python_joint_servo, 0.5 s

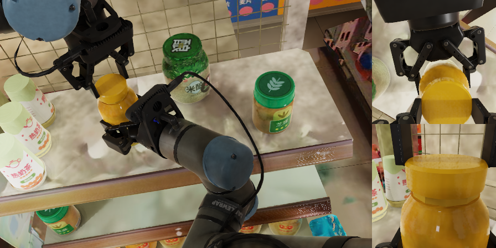R joints -31 -98 -126 28 75 4, 489 175 346, 71 66 -25, 68 -73 1, 83. L joints -84 -88 -77 -103 90 152, 482 168 435, 0 0 -100, -57 82 0, 61. Camera -4 7 908, 61 5 -79, -9 -99 -13
right.servo_j([-0.533, -1.702, -2.204, 0.482, 1.307, 0.075])
right.gripper.move(0.083)
left.servo_j([-1.460, -1.537, -1.340, -1.803, 1.569, 2.646])
left.gripper.move(0.061)

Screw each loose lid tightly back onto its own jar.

right.gripper.move(0.060)
left.servo_j([-1.455, -1.541, -1.343, -1.808, 1.557, 3.169])
left.gripper.move(0.048)
